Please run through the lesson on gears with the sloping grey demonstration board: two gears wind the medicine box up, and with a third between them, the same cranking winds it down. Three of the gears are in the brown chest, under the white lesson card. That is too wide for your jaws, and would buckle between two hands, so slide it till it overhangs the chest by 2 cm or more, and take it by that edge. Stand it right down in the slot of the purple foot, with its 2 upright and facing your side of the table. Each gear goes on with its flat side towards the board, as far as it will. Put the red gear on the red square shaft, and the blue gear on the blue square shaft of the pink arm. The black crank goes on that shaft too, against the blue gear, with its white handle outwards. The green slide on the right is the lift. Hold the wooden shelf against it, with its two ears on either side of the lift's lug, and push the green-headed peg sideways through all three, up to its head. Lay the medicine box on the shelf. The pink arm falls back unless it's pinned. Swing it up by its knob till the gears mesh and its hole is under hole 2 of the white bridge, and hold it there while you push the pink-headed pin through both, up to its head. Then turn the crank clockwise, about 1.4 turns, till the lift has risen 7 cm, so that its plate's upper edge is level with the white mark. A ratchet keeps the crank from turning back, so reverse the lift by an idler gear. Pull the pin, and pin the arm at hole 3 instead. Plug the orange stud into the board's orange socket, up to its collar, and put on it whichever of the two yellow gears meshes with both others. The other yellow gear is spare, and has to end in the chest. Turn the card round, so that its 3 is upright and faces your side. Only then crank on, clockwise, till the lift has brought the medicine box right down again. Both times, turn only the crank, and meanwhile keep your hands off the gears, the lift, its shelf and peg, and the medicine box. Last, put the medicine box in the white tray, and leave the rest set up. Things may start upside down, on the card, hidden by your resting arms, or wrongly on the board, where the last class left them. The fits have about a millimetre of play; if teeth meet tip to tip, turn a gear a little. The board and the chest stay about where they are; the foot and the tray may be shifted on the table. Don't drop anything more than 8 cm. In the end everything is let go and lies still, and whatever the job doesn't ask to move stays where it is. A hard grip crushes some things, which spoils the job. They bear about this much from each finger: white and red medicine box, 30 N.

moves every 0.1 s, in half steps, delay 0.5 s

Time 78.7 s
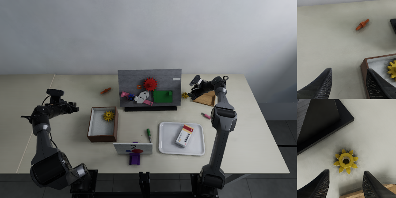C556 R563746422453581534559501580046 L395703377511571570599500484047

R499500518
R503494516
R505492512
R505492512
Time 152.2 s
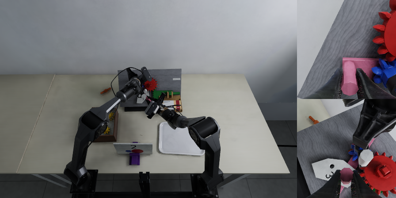C556 R493723397440523577550436558015 L478712425499565576547568443020

R497480510506498504490
R499480510506500504490
R498484506506500504490
R498490504
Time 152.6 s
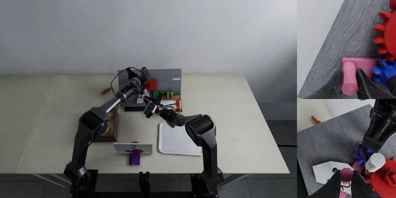C556 R491725400438522575548435559015 L478712425499565576547568443020

R500494502
hold
hold
hold
hold
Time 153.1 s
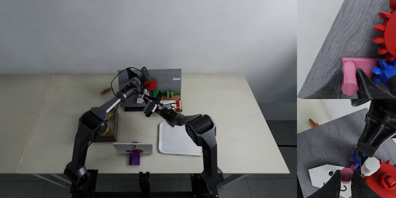C556 R490723401437519576549434557015 L478712425499565576547568443020

R500502502
R500504504
R500506506
R500506506
R499506508
R499504508
R498504506
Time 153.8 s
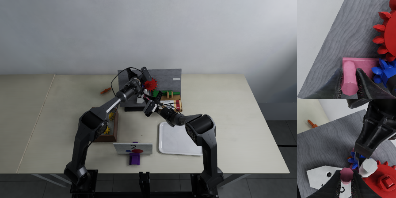C556 R490723401437518576549433557015 L478712425499565576547568443020

R500504506
R500502504
hold
hold
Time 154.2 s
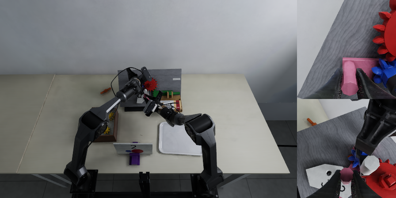C556 R491724402438519576549434556015 L478712425499565576547568443020

hold
hold
R498502502
R498504506
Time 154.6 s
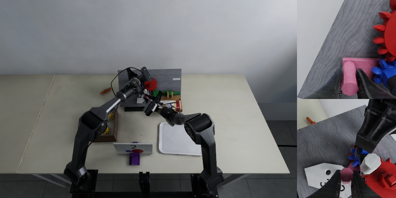C556 R491725403438519576549433556015 L478712425499565576547568443020

R499508510
R499508510
R499508508
R500504504
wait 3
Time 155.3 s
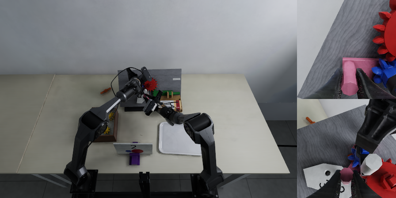C556 R490726404438518576549433556015 L478712425499565576547568443020

R500504504
R499508508
R499512514
R499514516
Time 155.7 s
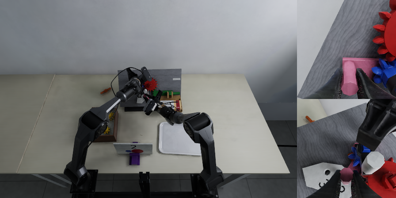C556 R490726405438518576549433556015 L478712425499565576547568443020

R501510514
R501508510
R500504504
R500504504
R500504504
R500504504
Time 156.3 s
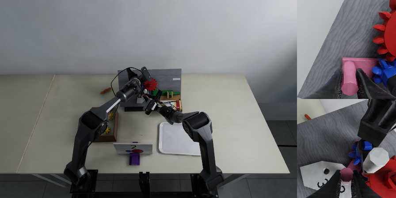C556 R490728407438518576549434556015 L478712425499565576547568443020

R500504504
R500504504
R500504502
R500504502
R500504502
R500504502
R500504502
R500504502
R500504502
R500504502500500500514 L500498502500500500523
R500504502500500500510 L500500500500500500523
R500504502500500498508 L500498502500502500518
L504496504
L504496504
L504496504
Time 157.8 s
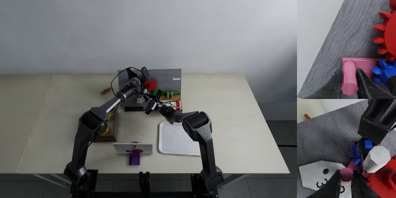C556 R490728408437518576549433556016 L478713425499565576547568443022

L504496504
R507498490 L502496504
R513494481 L502496502
R536488468500502500500
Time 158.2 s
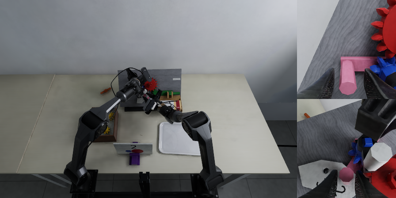C556 R490729408437518576549433556025 L478713424498566575546567442041

R555480456500506500500
R585470476498518498500
R602464501494530496500
R622460524490542497500 L500492494
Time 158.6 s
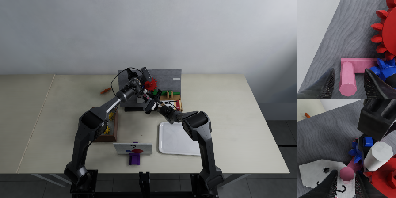C556 R490730408437519576548433557025 L478713425499566576546567442041

R639462535484550497500 L499484486
R648466529476554500500 L498468462
R653468516472554502500 L498460438500500504500
R652470496467554510500 L508468411499506512500
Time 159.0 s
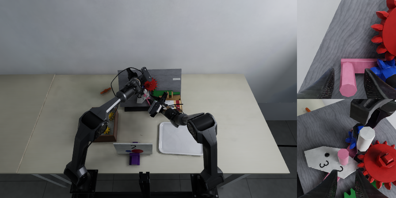C556 R500727403442521578550433555025 L478713425499565576546567442041

R651468478465554514500 L519480393497510520500
R641466453460552525500 L543510393498514526500
R632466433458548533500 L560536400498514528500
R614466408457546541500 L557544424498510524500
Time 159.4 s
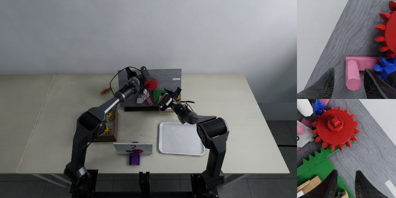C556 R522720408465529589562437546025 L478709422500564576547567443041

R599466393457544545500 L545540445499506518500
R572466377457540551500 L520530473499502512500
R550466369459536551500 L499524490499498510500
R521470390469524544500 L490520497499496510500
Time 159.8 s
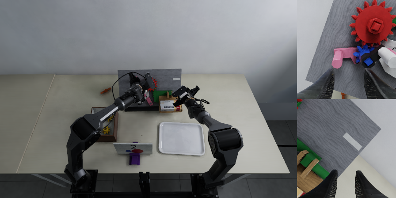C556 R547714405489545589580451535025 L484705407501564576537571440041

R500474414478516537500 L490520497499496508500
R493484452490506525500 L490520497499496508500
R495490478495502514500 L490520499497496508500
R496494494 L490516499499496508500
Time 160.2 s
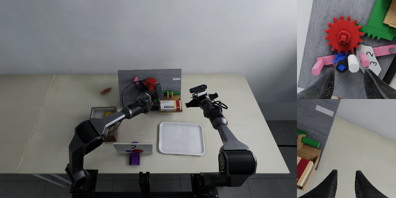C556 R563707388497563578595479521025 L493708398502564577529573438041

R496494498 L494510498
R496492500
R496494500
R498494500
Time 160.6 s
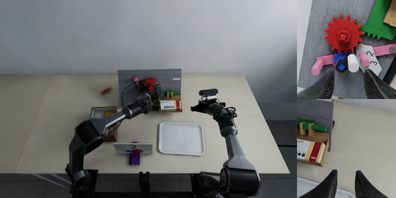C556 R565704375491571570599499513025 L492709398501564577529573438041

R498496500
hold
hold
hold
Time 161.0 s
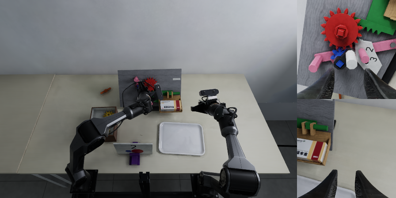C556 R565704374490571569599501513025 L491710398498565576527574438041

hold
L501506508
L501512516500502498500
L500524532
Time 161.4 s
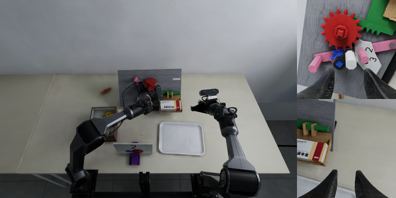C556 R565703374490571570599501514025 L491710398498564576527574438041

L501530544
L503530548
L507524548
L510508535504502496500
L510498527504504496500
L509492517504504496500
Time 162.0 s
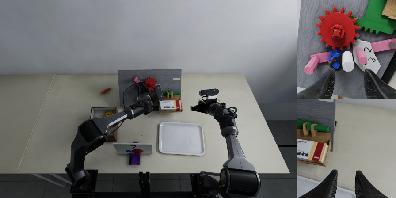C556 R565703374490571570599501514025 L491714400497565576526574438041

L507488514504504494500
L507486512504504496500
L507488510
L507488510
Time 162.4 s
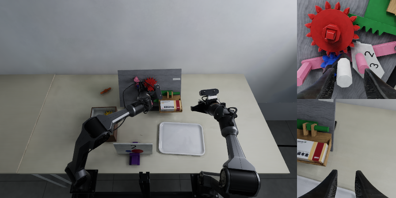C556 R565703374490571570599501514025 L490720405496566575526573437041

L507488510
L507488508
L504492506
L502496502
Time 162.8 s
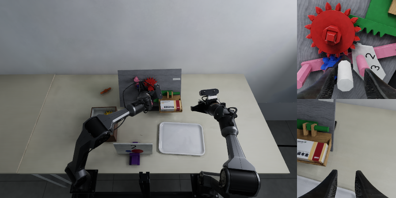C556 R565703374490571570599501514025 L490720406497566575526573437041

hold
hold
hold
L500498500500500500460
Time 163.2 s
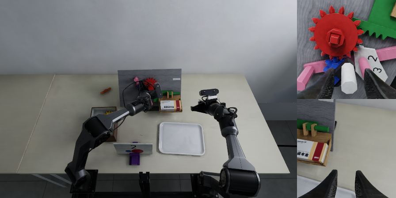C556 R565703374490571570599501514025 L491719407498565576526574438041

L500498500500500500460
L500500500500498500474
L498502500498498500485
L500502498498498500485
L498502498498498500485
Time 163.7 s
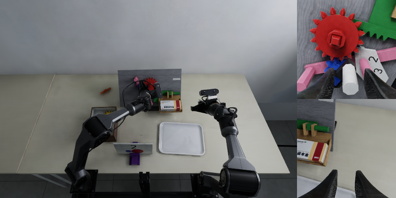C556 R565703374490571570599501514025 L491719407499565576526574438034

L496506494
L493506492
L487512489
L481518483
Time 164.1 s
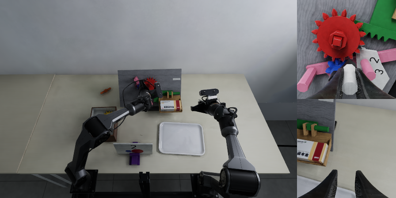C556 R565703374490571570599501514025 L492718407499564576526574438017

L473518484
L465516486
L461510490
L456504495
L448500499
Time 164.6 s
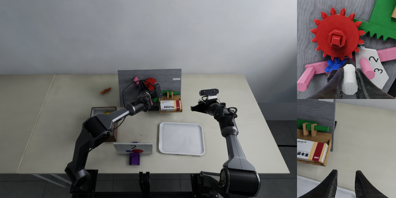C556 R565703374490571570599501514025 L491719407499565576526574438017

L442494504
L445482514
L447474521
L454466529
